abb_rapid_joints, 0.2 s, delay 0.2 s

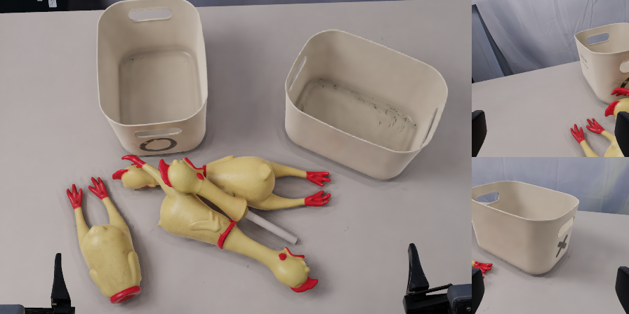R joints 4 1 0 -4 19 -1, 178 -291 181, 97 3 -22, 4 -100 8, 100. L joints -3 2 1 14 13 -2, 185 300 194, 99 1 -14, -3 -97 -23, 100. Camera -20 16 971, 41 -2 -91, -5 -100 0
T_ROB_R: MoveAbsJ [3.6,1.1,0.3,-3.6,18.8,-1.0], vmax, fine, tool0;
T_ROB_R: g_MoveTo 99.6;
T_ROB_L: MoveAbsJ [-3.2,1.8,0.9,14.5,13.2,-2.3], vmax, fine, tool0;
T_ROB_L: g_MoveTo 99.6;

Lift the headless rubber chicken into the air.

T_ROB_L: MoveAbsJ [-4.6,9.8,-4.2,12.1,17.7,-5.3], vmax, fine, tool0;
